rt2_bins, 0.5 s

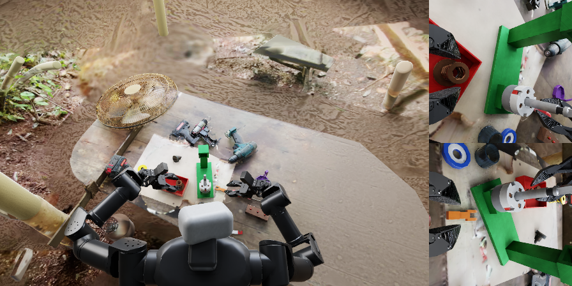R 443 -113 50, 29 71 -64, 93 -37 1, 31. L 471 153 50, 20 -68 -71, -96 -27 0, 45. Camera -123 -17 1357, 55 -2 -83, 0 -100 2

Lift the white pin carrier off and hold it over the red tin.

0 128 128 128 128 128 128 170 128 128 164 128 129 127 35
